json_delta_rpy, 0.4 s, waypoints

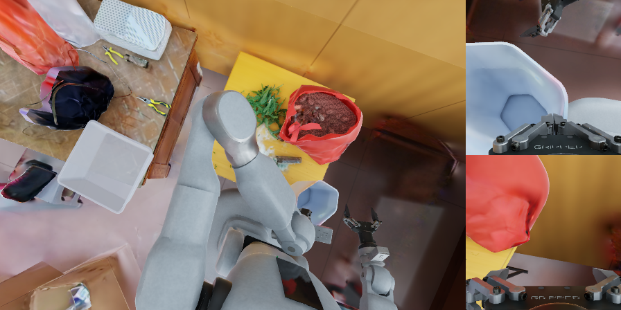R 302 -348 145, 79 20 -58, 24 -97 -1, 102. L 180 -114 309, 8 -36 -93, -98 -19 -1, 2. Camera 241 190 1271, 6 2 -100, 35 -93 0

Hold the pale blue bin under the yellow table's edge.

{"left": {"position": {"x": 2.6, "y": 0.7, "z": 1.6}, "rotation": {"roll": -0.3, "pitch": -0.5, "yaw": -0.1}, "grip": 0.00}}
